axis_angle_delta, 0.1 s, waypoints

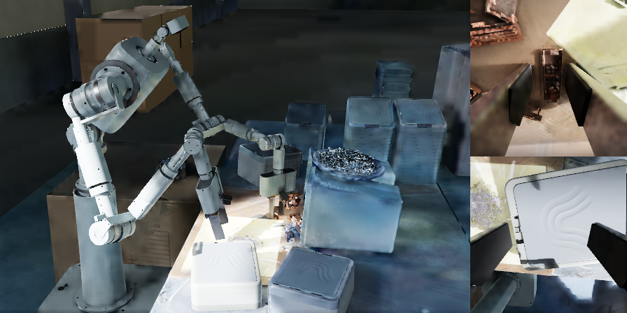R 384 -400 181, 24 4 -97, 1 -100 -3, 88. L 546 52 16, -1 0 -100, -80 -60 1, 37. Camera 570 -1774 921, -10 93 -34, 99 10 0

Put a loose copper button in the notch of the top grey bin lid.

right position: 0.0 0.0 0.0; rotation: 0.37 0.64 -0.67 0.1
left position: -0.2 0.0 -0.3; rotation: 0.08 0.40 -0.91 0.1; gripper: 0.7
